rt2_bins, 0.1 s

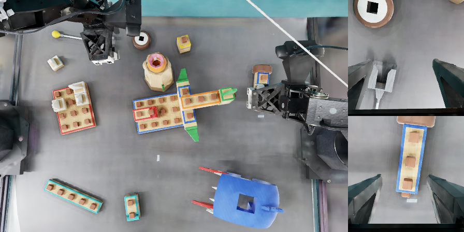R 125 -260 101, 36 3 -93, 5 -100 -1, 47. L 254 133 84, 2 -22 -98, -100 -7 -1, 65. Camera -13 -23 721, 12 0 -99, 2 -100 0

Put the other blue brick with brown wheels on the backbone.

0 129 128 126 128 128 124 73 132 123 126 127 128 128 1
